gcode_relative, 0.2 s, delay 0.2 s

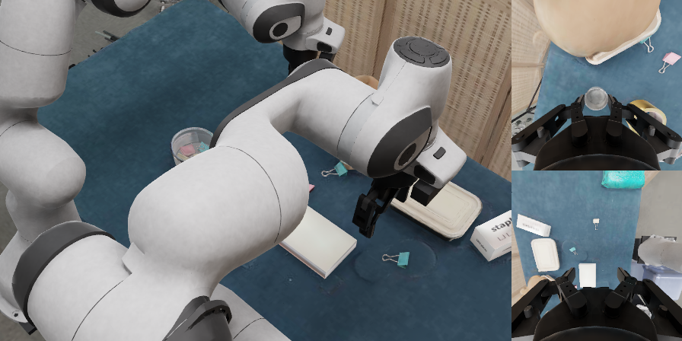R 330 -244 304, -2 -2 -100, -100 -3 2, 85. L 618 174 91, 3 1 -100, -92 -40 -3, 47. Camera -255 -526 1178, 45 43 -78, 69 -72 0

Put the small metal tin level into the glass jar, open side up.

T2 G91 G1 X-22.5 Y-9.1 Z16.9 A0.0 B0.2 C0.1 S6.4
